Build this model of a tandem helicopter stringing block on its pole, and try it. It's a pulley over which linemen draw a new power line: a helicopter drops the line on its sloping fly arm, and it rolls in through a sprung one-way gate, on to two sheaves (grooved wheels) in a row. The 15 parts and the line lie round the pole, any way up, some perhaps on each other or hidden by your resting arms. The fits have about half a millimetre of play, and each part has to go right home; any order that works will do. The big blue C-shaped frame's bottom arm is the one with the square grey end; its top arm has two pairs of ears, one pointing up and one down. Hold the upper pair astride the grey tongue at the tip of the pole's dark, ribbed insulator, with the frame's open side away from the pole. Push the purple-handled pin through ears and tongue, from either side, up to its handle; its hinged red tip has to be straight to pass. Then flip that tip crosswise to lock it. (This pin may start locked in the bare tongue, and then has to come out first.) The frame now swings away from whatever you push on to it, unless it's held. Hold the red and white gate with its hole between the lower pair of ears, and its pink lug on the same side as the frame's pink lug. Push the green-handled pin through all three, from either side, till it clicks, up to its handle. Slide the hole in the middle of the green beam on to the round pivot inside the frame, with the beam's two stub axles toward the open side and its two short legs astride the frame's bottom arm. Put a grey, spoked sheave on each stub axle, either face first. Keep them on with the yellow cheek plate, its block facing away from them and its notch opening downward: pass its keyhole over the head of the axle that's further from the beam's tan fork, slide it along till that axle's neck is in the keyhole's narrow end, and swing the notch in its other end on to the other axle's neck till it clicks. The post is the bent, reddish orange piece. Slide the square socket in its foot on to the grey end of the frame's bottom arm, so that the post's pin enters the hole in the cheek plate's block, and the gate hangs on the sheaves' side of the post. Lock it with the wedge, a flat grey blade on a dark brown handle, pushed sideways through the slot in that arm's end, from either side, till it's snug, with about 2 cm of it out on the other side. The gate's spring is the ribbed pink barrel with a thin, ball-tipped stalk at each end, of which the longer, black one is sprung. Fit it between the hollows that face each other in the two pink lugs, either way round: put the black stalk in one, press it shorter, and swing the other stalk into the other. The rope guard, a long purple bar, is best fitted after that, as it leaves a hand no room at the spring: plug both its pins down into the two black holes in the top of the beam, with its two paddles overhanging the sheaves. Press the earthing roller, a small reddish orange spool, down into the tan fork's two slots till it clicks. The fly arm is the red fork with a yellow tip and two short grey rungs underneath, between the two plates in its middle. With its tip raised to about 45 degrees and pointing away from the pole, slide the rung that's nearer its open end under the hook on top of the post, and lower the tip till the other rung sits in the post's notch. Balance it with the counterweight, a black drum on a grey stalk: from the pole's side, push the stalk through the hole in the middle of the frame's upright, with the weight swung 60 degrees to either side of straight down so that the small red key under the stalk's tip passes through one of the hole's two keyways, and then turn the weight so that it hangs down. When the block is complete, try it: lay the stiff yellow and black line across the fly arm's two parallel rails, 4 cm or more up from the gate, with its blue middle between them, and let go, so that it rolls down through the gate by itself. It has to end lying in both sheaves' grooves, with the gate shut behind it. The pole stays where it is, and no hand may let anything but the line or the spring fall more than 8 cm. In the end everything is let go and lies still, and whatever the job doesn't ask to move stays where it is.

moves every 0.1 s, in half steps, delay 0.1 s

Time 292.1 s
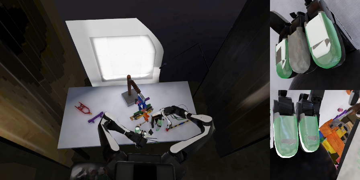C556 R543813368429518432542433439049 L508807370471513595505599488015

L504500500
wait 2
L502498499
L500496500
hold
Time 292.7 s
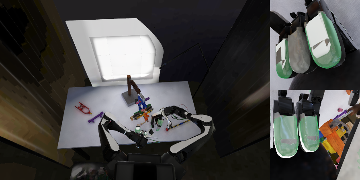C556 R543813368429518432542433439049 L509807371472513595505599488015

hold
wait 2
L503498503
L506498504
L507496506
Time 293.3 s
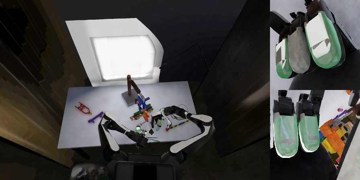C556 R543813368429518432542433439049 L509807371472513595505599488015

L506496504499500498490
L505500502
L504502500
L502504499
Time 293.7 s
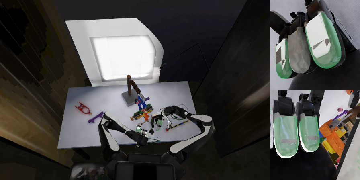C556 R543813368429518432542433439049 L510806371472514595506599488015

L502504499
L502504499
L502504499
L502504499
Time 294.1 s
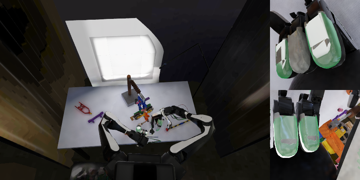C556 R543813368429518432542433439049 L511806371472514595506599488015

L500504500
L500504500
L502504499
L502504499
L502504499
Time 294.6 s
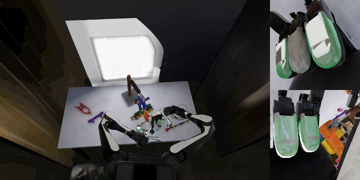C556 R543813368429518432542433439049 L511807372472513595506599488015

L500502500
L498500501
L498498501
L498496501
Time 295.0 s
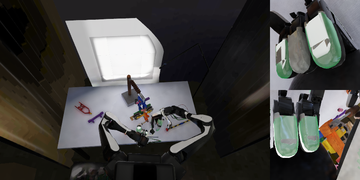C556 R543813368429518432542433439049 L511807372472513595506599488015

L499496503
L501496502
hold
L500496500
L503498503
L509502505
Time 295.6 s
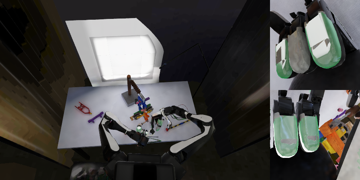C556 R543813368429518432542433439049 L511807372472514595506599487015

L506502504
L503500503
hold
hold
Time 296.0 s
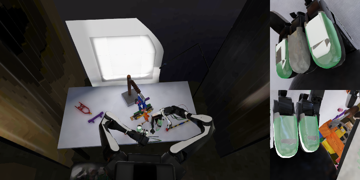C556 R543813368429518432542433439049 L512807372472514595506599488015

L506500504
L511500506
L514500507
L514500507
L514500507499498498490
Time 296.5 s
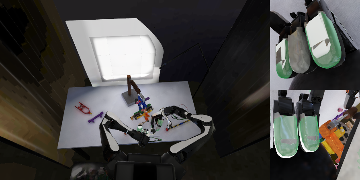C556 R543813368429518432542433439049 L513807373472513595506599488015

L514500507
L510500504
L505500502
hold
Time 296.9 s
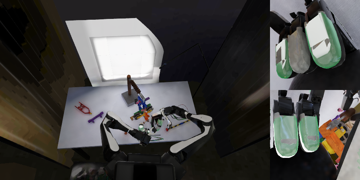C556 R543813368429518432542433439049 L515807374471514595507599488015

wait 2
L505500502
L511500506
L514500507
L514500507
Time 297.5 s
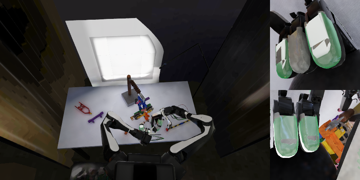C556 R543813368429518432542433439049 L516807375471514595506599488015

L512500508
L512500508
L510500504
L510500502
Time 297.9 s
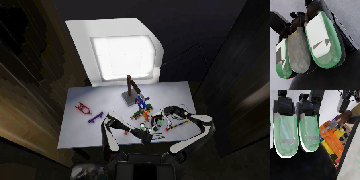C556 R543813368429518432542433439049 L517807376470514594506599487015

L509500501
L507500501
L509500501
L509500501
L507500501
L506500500
L506500500
L506500500
L504500500
L504500500
L504500500
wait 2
L507500501
L510500504
L510500504
L508498503
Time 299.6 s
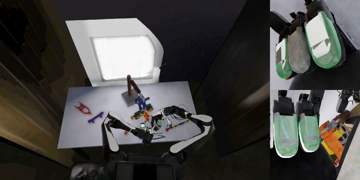C556 R543813368429518432542433439049 L518807377470514594506599487015

L505496502
L505496502
L505496502
L505496502
L505496502
L504498500
L503498501
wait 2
L503498501502500499529
L503498501502500499529
L500498500500498500522
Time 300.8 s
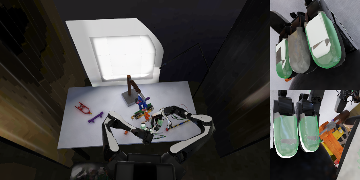C556 R543813368429518432542433439049 L522807377473514595508599488021

L470510495495490509513
L471510497498492510509
L481504501500496504506
L487502501499496503505
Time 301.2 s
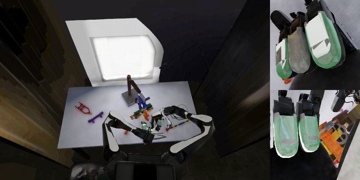C556 R543813368429518432542433439049 L522806377473514595508599488034

L493502499499498503505
L497502499501500502505
hold
hold
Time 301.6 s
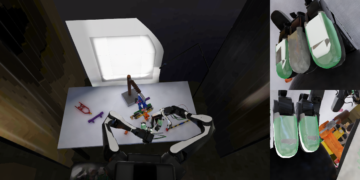C556 R543813368429518432542433439049 L520807377471514595507599488035

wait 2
L506486478
L512472456
L495472448502492495500
L475476450503484488500
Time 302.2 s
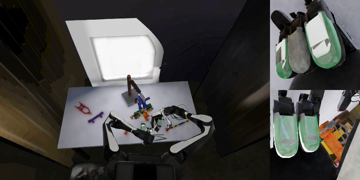C556 R543813368429518432542433439049 L519804373467512594507599489035

L447484472507478486500
L431494490507474486500
L446498501505482491500
L447496503506480489500
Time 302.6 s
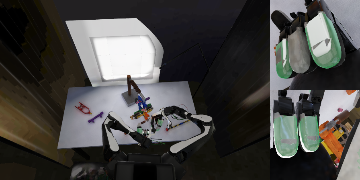C556 R543813368429518432542433439049 L510801368454512588518598496035

L436494503510472483500
L429492502510468483500
L427490502510468483500
L434488504509468481500
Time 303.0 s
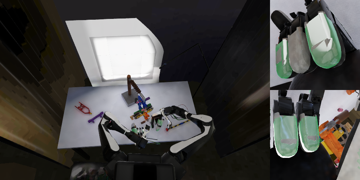C556 R543813368429518432542433439049 L498800369438513577529595507035

L434490502509468481500
L438488502512470482500
L440490501512470482500
L446490501511470480500
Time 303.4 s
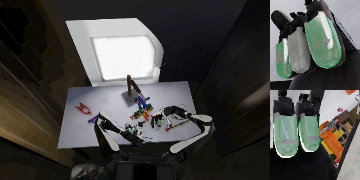C556 R543813368429518432542433439049 L486798369424518562539589523035

L446490501511470480500
L450490499513470479500
L450492499513470479500
L454494500511470480500
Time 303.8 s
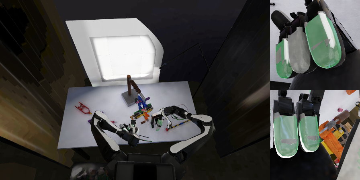C556 R543813368429518432542433439049 L476797369415526546546580540035

L457494501511470480500
L461494501512472477500
L461496501512472477500
L463498500513472479500
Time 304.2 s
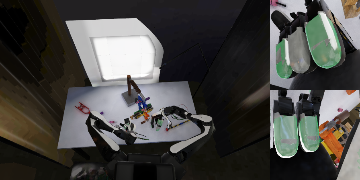C556 R543813368429518432542433439049 L468797368412537529547568556035

L464498502513472479500
L468500502514472477500
L469500504514472477500
L470502506512474477500
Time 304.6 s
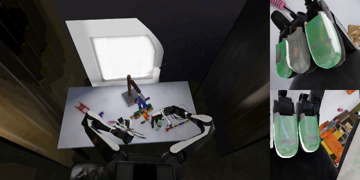C556 R543813368429518432542433439049 L462797368415550514544554572035

L471502508514472477500
L472504510514472477500
L474504511515474479500
L474506511514474477500
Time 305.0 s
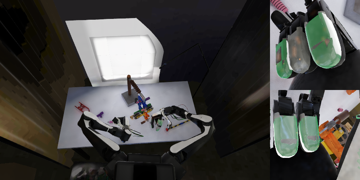C556 R543813368429518432542433439049 L457799369424565504537539584035

L475508513514474477500
L472508516517474478500
L473510518517474478500
L471512519514476477500
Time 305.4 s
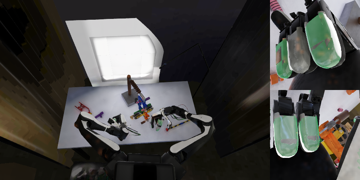C556 R543813368429518432542433439049 L454801371437578498526524594035

L473514522516476476500
L470514526517476478500
L469514524514478481500
L473510518510484487500
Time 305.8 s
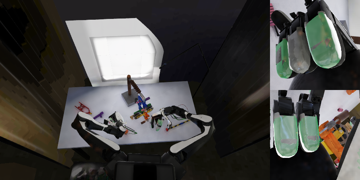C556 R543813368429518432542433439049 L450804375454589497512510599035

L478508516508490492500
L482508514506492493500
L485508511504494494500
L485508511504494494500
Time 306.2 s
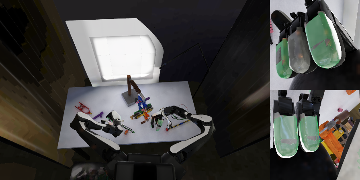C556 R543813368429518432542433439049 L446807378461592498505504600035

L487508510506494493500
L485506511504494494500
L487506510504494494500
L490502508
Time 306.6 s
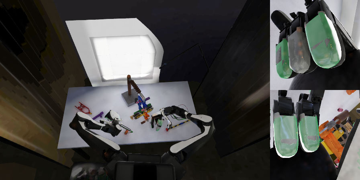C556 R543813368429518432542433439049 L444808379466594499500501600035

L494500502
hold
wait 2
L519518514501500502500
L538536529500498504500
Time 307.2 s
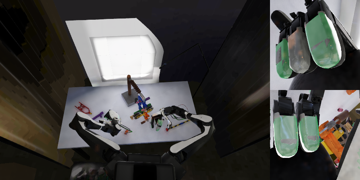C556 R543813368429518432542433439049 L443809380466594500499500600035

L547542528
L542552523
L526560520
L514540512
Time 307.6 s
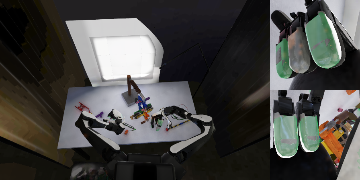C556 R543813368429518432542433439049 L449816385465594500498500600035

L501532502
L494530500
L491524499500500500489
L497514499498500501489
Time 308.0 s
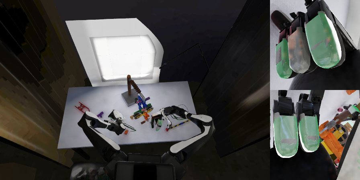C556 R543813368429518432542433439049 L449822386465593500498499600035

L502510499500500500486
L501510502500502500489
L502510506499502498483
L501510508501502497486
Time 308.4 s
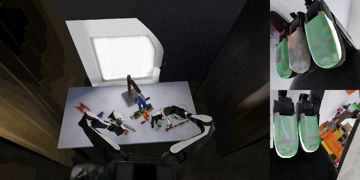C556 R543813368429518432542433439049 L449823385464593498497501600021

L500508511502502499484
L500508511502502499487
L500508511501502497487
L500508511501502497487
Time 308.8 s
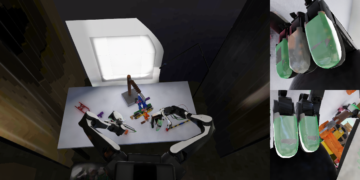C556 R543813368429518432542433439050 L449823385463593498497501600016

L500508511
L500508511
L500508511
L500490511
L500472511
L501462508
L500456504
L503474501
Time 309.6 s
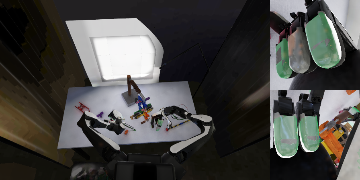C556 R543813368429518432542433439050 L449819386464593499498500600016

L503488501
hold
hold
hold
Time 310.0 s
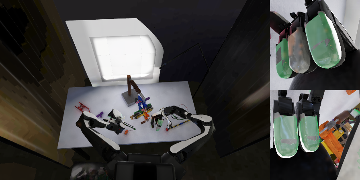C556 R543813368429518432542433439050 L449817386464593499498500600016

hold
R519486518507502501500 L500490500499498498490
R536472539513504501500 L500480500499496498490
R550464553515508500500 L499472503499496498490
R544470547513508501500 L502478504
R536466550512510503496 L500490506499488492490
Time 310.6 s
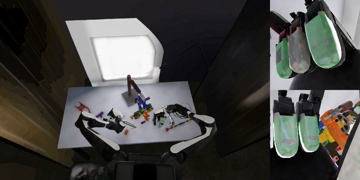C556 R549809374429523434542438434050 L449813386465594498496501600016

R534460555514510503500 L501500508496480486490
R535456563517510504500 L501502513496478486490
R526468546512508503500 L497500514500486494490
R514468548509510507500 L499500513499484492490
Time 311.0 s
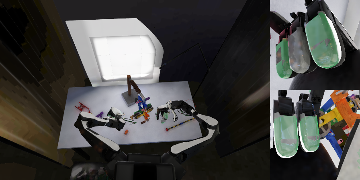C556 R554803383425527440539445427050 L449813387472596491485505599016

R506462556508510510500 L502502510496480486490
R503456568511512511500 L504500514498478486490
R499470548508508508500 L501498513501486491490
R487470547505508511494 L504498514499486492490
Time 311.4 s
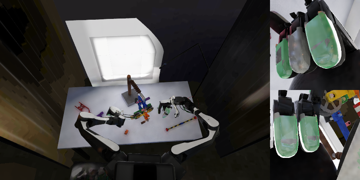C556 R557796393420527447537451421050 L450813388481597486474509596016

R477466553502508514494 L509502511496482486490
R471462564503510516500 L511500517497480484490
R476474545502506510500 L507500512500486489490
R465476541500506511500 L508498514498486490490
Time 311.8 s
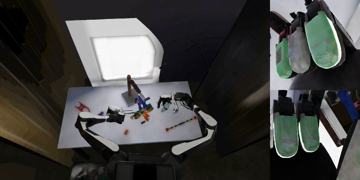C556 R554791403414521453535455418045 L451813390491598482464513592016

R454474545497506514500 L512498512496482486490
R447470555496506517500 L514494518497480484490
R459480537498504512500 L510496513500488489490
R447484529495502513500 L512496512498488490490
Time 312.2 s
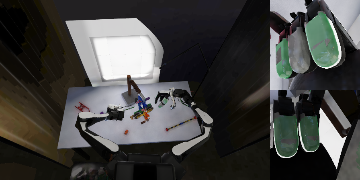C556 R548786411411513457534456417045 L453813392502598479455519587016

R435482532490502517500 L516496513496482486490
R427482537488502518500 L520492517497480484490
R444488526494500511500 L514494513500488489490
R436496512489498511500 L516494513497488488490
